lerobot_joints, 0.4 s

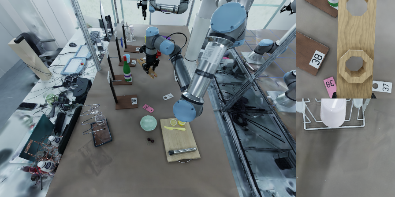R joints 93 -87 90 -91 132 -18, 518 -849 234, 5 -5 -100, 29 -96 6, 88. L joints -54 -109 -134 -58 -125 8, 399 346 321, 0 0 -100, -82 -57 0, 52. Camera 403 1107 996, 1 -59 -80, -100 -4 2
{"right_j1.pos": 93.4, "right_j2.pos": -87.4, "right_j3.pos": 90.3, "right_j4.pos": -91.4, "right_j5.pos": 131.7, "right_j6.pos": -17.9, "right_grip.pos": 100, "left_j1.pos": -54.0, "left_j2.pos": -109.5, "left_j3.pos": -134.1, "left_j4.pos": -58.5, "left_j5.pos": -125.1, "left_j6.pos": 8.5, "left_grip.pos": 60}

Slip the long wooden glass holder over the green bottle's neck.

{"right_j1.pos": 93.4, "right_j2.pos": -87.4, "right_j3.pos": 90.3, "right_j4.pos": -91.4, "right_j5.pos": 131.7, "right_j6.pos": -17.9, "right_grip.pos": 100, "left_j1.pos": -54.9, "left_j2.pos": -116.7, "left_j3.pos": -125.7, "left_j4.pos": -59.1, "left_j5.pos": -125.7, "left_j6.pos": 18.9, "left_grip.pos": 15}
